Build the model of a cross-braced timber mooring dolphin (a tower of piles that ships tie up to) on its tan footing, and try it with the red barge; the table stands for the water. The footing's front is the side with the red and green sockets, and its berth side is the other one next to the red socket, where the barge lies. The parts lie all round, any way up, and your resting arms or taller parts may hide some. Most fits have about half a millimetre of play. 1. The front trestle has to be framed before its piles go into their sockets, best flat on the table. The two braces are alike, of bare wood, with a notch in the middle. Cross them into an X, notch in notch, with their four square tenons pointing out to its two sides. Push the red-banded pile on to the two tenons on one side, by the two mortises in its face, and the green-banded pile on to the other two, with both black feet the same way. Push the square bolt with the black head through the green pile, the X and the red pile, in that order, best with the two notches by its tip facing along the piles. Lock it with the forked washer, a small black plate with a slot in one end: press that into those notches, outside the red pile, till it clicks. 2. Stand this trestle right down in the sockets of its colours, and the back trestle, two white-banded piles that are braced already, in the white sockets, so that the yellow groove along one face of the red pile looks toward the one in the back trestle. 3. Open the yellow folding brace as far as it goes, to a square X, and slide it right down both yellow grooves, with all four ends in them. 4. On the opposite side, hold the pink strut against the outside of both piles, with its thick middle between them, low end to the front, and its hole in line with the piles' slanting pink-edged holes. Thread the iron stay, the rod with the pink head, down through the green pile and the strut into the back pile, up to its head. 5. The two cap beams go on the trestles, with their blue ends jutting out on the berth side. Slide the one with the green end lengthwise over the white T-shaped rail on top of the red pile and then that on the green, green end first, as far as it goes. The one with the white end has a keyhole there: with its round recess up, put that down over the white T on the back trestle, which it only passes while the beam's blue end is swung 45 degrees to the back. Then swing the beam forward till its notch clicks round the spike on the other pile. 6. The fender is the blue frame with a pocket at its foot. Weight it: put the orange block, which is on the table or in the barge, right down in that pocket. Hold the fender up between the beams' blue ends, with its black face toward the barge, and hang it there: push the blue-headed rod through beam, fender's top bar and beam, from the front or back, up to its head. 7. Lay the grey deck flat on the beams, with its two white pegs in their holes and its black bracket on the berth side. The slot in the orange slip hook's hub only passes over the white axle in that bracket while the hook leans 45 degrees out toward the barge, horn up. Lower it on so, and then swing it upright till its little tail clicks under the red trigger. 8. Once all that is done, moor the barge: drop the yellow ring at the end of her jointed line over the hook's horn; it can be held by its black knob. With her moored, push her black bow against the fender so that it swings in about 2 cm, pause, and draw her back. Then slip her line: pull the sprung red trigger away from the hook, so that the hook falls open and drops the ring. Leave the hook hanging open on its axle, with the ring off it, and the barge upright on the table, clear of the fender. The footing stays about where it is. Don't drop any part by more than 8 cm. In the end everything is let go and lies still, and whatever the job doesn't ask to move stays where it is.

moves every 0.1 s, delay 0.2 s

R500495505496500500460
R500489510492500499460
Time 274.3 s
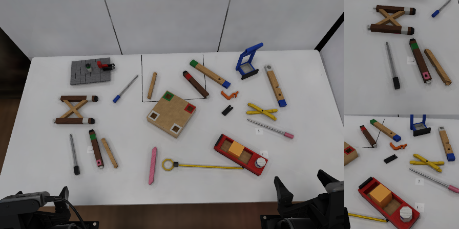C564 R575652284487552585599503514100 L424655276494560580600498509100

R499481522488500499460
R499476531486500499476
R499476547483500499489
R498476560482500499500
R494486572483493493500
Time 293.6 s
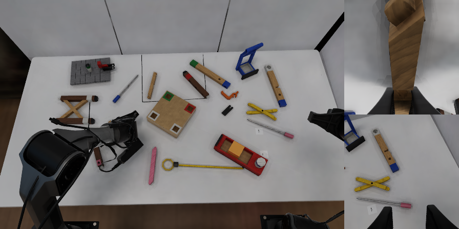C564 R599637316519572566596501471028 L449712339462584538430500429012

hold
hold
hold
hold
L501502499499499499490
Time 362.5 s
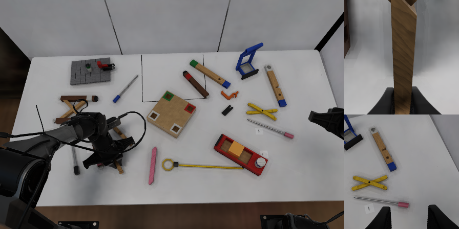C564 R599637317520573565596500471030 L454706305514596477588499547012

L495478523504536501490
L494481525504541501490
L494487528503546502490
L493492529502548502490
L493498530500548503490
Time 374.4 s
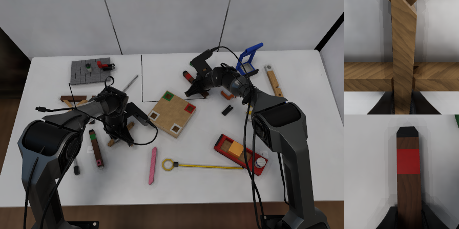C564 R523713385469587539580502560018 L450714329483597481572499431014

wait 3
R500493500
R501487500
R501480499 L502491503
R500476499 L503483505
R497470497 L504477506501501499500
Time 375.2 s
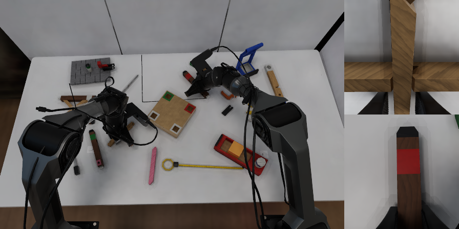C564 R522711385469587539580502560018 L450714329483597481572499431022

R493466496499500499490 L506472506
R487458492498501499490 L507464507504499498500
R481452487497502500490 L507458507506497497500
R472448478496504500490 L502446507511494494500
R466447472496506499490 L497438506515491492500
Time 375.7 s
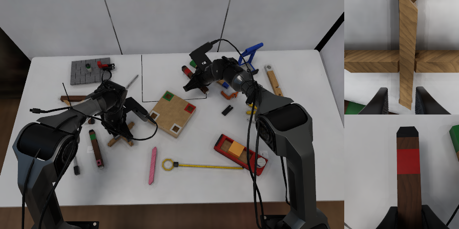C564 R519699383469587537581504559018 L451704331484597483572500431022

R458452464495510499490 L484431501519484490500
R453457459495513498490 L473429494521479490500
R449469455495517498490 L462432486522474489500
R448478453496520497490 L456435481524472489500
R448492453499522498490 L451442476526468489500
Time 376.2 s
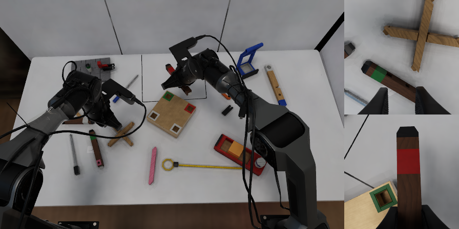C564 R501681368475590535588506548018 L443677331496600508585508448022

R449503454501524498490 L449446472528466489500
R452522457502524498490 L450452470529464489500
R456533459503523498490 L452455469529464490500
R464544466505521499490 L458458474528467492500
R470551471506519499490 L463459478527470494500
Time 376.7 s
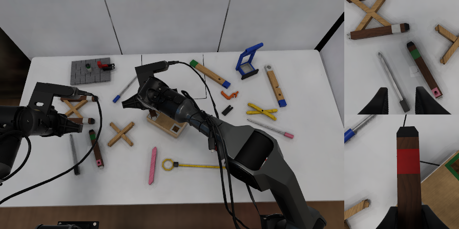C564 R478684347487590541598505521018 L421655318495590544600507497022

R481552480506516499490 L470460487523477496500
R488552486506513498490 L476461493521482498500
R494544495505508499490 L487473498514489499500
R499538501504504499490 L494482501509494499500
R501522504503502499490 L498489502505498500500
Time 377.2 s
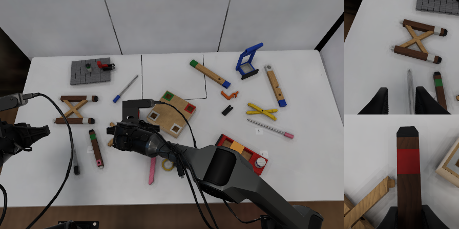C564 R469706336498588547600502501018 L409641311481575564595499530022

R502510504 L499491502504499500500
R503502504 L499491502504499501500
R502499503 L499491502504500501500
R502499503 L499492502
R503499503 L500494502
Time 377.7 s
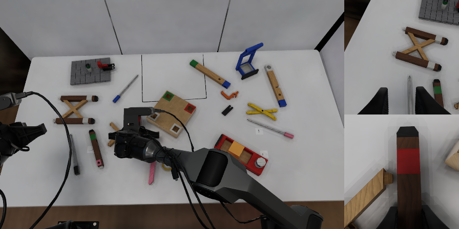C564 R469712336498588548600502500018 L408640311480573565595497532022

R502500502 L500496501
R502500501 L501498500
R502501500
hold
hold
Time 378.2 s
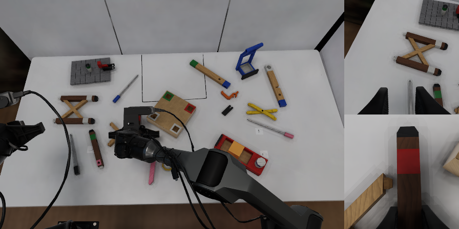C564 R469711337498587550600502500018 L408638311480572567595498532022

hold
R499504499
R499507499
R498507499
R498504500
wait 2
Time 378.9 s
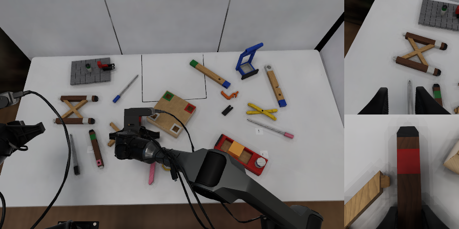C564 R470713337499587550600501500018 L408638311480572567595498531022

hold
hold
R499501500499500500514
R499501499499500500505
hold
hold
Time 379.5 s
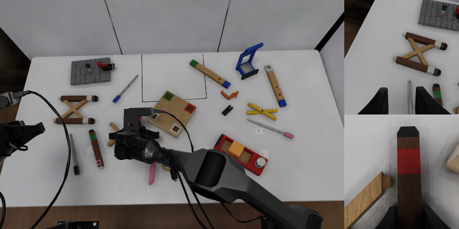C564 R469714337499587550600501500025 L408638311480572567595498531022

hold
hold
hold
R499499500
R498499500
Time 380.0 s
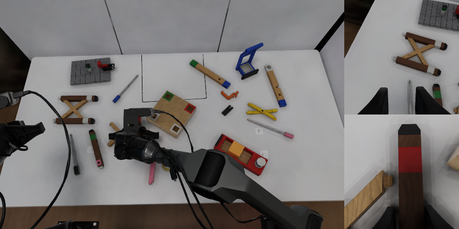C564 R469714337499587549600501500023 L408638311480572567595498531022

R497499500
R497499500
R497499500
R497499499
R496499499
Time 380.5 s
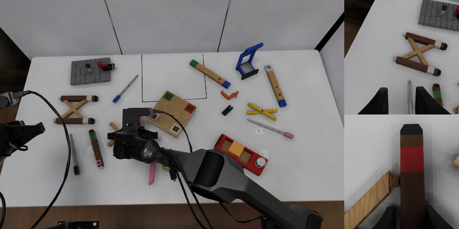C564 R467714337498587549600503500023 L408638311480572567595498531022

R496499499
R497499499
R497499499
R497499499
R497500499
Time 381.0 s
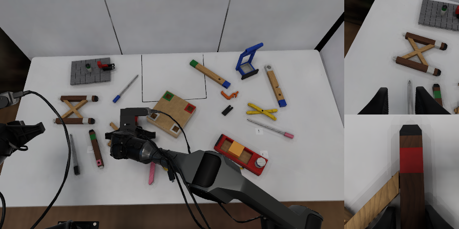C564 R466713337498587549600503500023 L408638311480572567595498531022

R498499498
hold
hold
hold
hold
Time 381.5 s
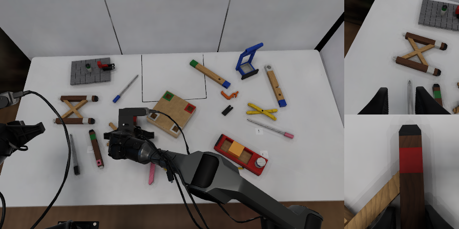C564 R465713337498587549600502500023 L408638311480572567595498531022

hold
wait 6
R500494497
R500488493499500500500
R500483490
R500478488
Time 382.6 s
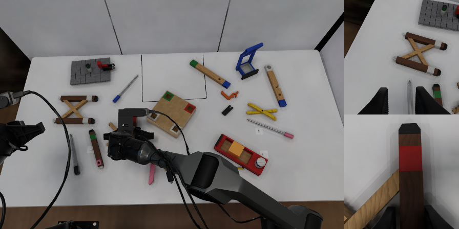C564 R465713336499587549600501500023 L408638311480572567595498531022

R497477486501496498500
R493478483502491496500
R487483480503482492500
R482486480505475489500
R479487481507467485500
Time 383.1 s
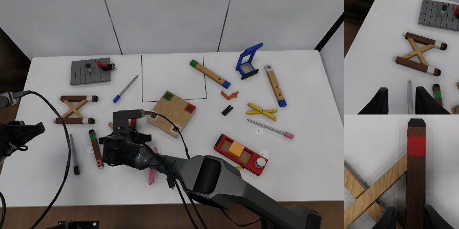C564 R462706330498587549600498509023 L408638311480572567595498531022

R477486482508463482500
R478486484509460480500
R480488485509460478500
R483490486509460477500
R484491487510460476500
